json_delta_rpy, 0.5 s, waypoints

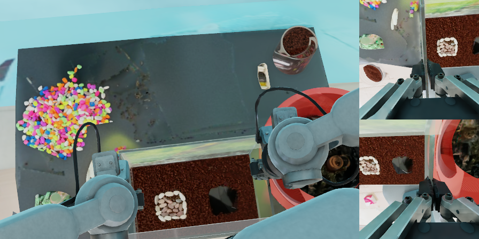R 189 -132 194, -5 1 -100, -26 -96 0, 5. L 247 164 196, 7 -2 -100, -26 -97 1, 5. Camera 109 97 1338, 22 -9 -97, -37 -93 0

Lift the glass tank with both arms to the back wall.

{"right": {"position": {"x": 2.3, "y": -0.1, "z": 14.5}, "rotation": {"roll": 0.0, "pitch": -0.5, "yaw": 0.0}, "grip": 0.00}, "left": {"position": {"x": 4.8, "y": -0.1, "z": 15.7}, "rotation": {"roll": 0.2, "pitch": -0.9, "yaw": -0.2}, "grip": 0.00}}
